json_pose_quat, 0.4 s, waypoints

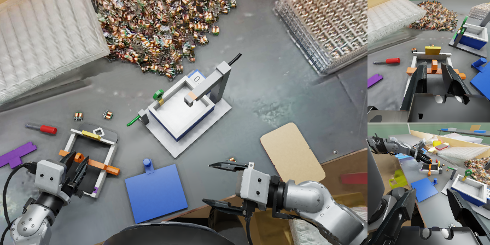R 157 -49 143, 17 92 -34, 98 -19 0, 60. L 216 236 61, 87 -27 -42, -29 -96 1, 27. Camera 107 3 718, 28 0 -96, 2 -100 0
{"right": {"position": [0.157, -0.049, 0.143], "rotation": [0.367, -0.631, -0.522, -0.441], "gripper": 0.060}, "left": {"position": [0.216, 0.236, 0.061], "rotation": [0.082, 0.835, -0.123, 0.531], "gripper": 0.027}}

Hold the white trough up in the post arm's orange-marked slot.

{"left": {"position": [0.218, 0.236, 0.061], "rotation": [0.079, 0.834, -0.125, 0.532], "gripper": 0.000}}
